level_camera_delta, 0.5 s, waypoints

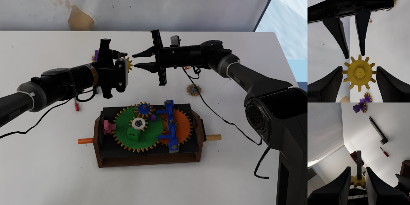R -36 513 468, -92 35 20, 18 80 -57, 23. L -82 508 442, 51 50 70, -3 82 -57, 55. Camera 683, 2 85 52, 100 -2 0

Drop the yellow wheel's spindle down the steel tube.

R502498496501498500501 L500500500500500500490
